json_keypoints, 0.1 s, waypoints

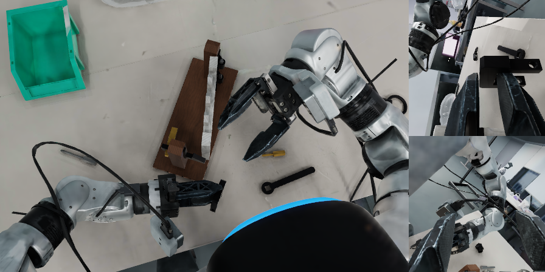R 193 -29 244, -52 86 1, 66 39 64, 56. L 156 9 96, -19 -97 -15, -29 20 -94, 14. Camera 91 48 675, 27 -8 -96, -30 -95 0
{"right": {"points": [255.0, -131.9, 243.0, 167.7, -44.1, 220.0, 218.3, -14.2, 268.5]}, "left": {"points": [178.4, 125.9, 113.7, 151.1, 12.6, 80.3, 160.9, 6.0, 111.9]}}

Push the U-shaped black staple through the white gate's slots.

{"right": {"points": [261.5, -122.1, 250.1, 174.7, -47.8, 197.0, 204.7, -9.9, 256.4]}, "left": {"points": [176.8, 126.4, 114.0, 151.4, 11.9, 86.7, 157.3, 7.9, 105.4]}}
